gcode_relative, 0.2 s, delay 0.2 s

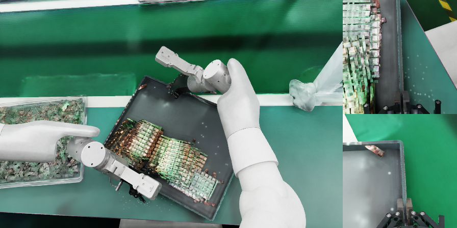R 572 -5 31, 21 66 -72, 95 -31 0, 3. L 236 -7 39, -17 -50 -85, -95 32 0, 3. Camera 172 -182 858, 34 18 -92, 16 -98 -13

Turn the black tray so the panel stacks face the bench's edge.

T1 G91 G1 X-11.5 Y13.3 Z-0.1 A-0.2 B0.1 C3.1 S0.0
T2 G91 G1 X-8.2 Y-4.8 Z-0.3 A-0.2 B-0.4 C3.4 S0.0
